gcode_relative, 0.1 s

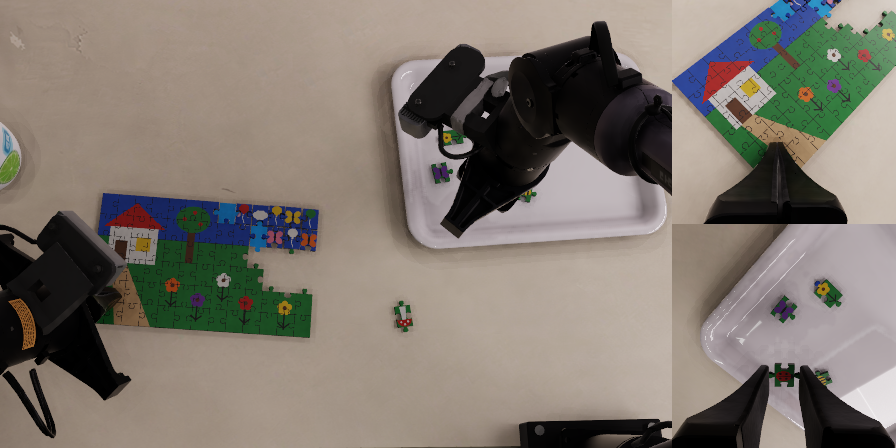R 265 -206 54, -1 -1 -100, 78 -62 0, 23. L 150 136 15, 34 -41 -85, -74 -67 3, 0. Camera -6 4 836, 28 -9 -96, 2 -100 9

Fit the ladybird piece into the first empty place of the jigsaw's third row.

T1 G91 G1 X-3.1 Y7.7 Z0.3 A0.1 B0.2 C-1.4 S16.5
